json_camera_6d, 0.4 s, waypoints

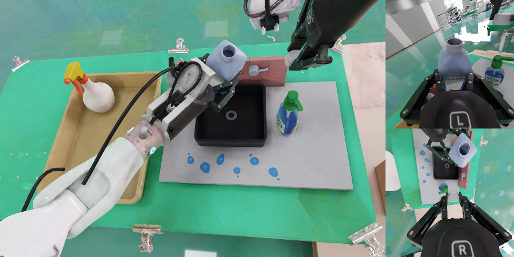R 186 -129 486, 3 20 98, 3 -98 20, 32. L 76 -143 604, 62 -62 48, 74 66 -10, 61. Camera 700, -19 -44 -88
{"right": {"position": [0.186, -0.129, 0.486], "rotation": [-0.999, -0.022, 0.030, 0.028, -0.980, 0.199], "gripper": 0.032}, "left": {"position": [0.076, -0.143, 0.604], "rotation": [0.253, -0.420, -0.872, 0.742, 0.663, -0.104], "gripper": 0.061}}

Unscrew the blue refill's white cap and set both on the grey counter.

{"right": {"position": [0.252, -0.003, 0.540], "rotation": [-0.964, -0.159, 0.214, 0.227, -0.910, 0.346], "gripper": 0.000}, "left": {"position": [-0.041, -0.066, 0.643], "rotation": [-0.023, -0.664, -0.747, 0.893, 0.322, -0.314], "gripper": 0.021}}
